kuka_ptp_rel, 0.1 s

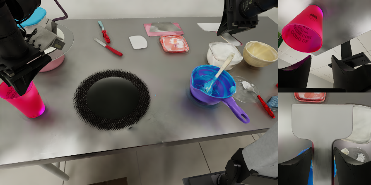R joints -19 102 98 -47 -14 -15, 435 -424 213, 65 4 -76, 3 -100 -2, 43. L joints -23 104 98 -82 -5 20, 292 214 168, 6 7 -100, -69 -72 -9, 40. Camera -15 -19 502, 59 -16 -79, -17 -98 8

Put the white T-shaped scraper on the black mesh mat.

R: PTP_REL {A1 1.14, A2 -0.56, A3 -1.31, A4 0.69, A5 0.55, A6 0.71}
R: GRIP(21.8)
L: GRIP(39.1)
